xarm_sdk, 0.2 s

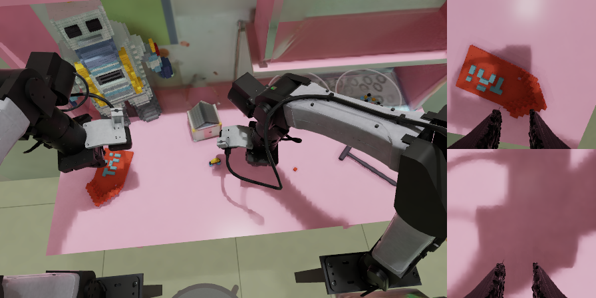R 268 -79 68, -4 10 -99, 99 -16 -5, 23. L 261 261 159, 2 -13 -99, -98 -19 1, 24. Camera 2 24 704, 43 -4 -90, -9 -100 0
right.set_servo_cartesian([268.5, -79.2, 67.5, -177.0, -5.1, 80.4])
right.set_gripper_position(205)
left.set_servo_cartesian([260.8, 261.0, 159.0, 179.7, -7.7, -78.9])
left.set_gripper_position(215)

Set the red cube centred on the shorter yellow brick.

right.set_servo_cartesian([269.5, -112.5, 80.8, -179.5, -7.7, 70.8])
right.set_gripper_position(213)
left.set_servo_cartesian([260.7, 260.9, 159.0, 179.6, -7.8, -78.9])
left.set_gripper_position(221)
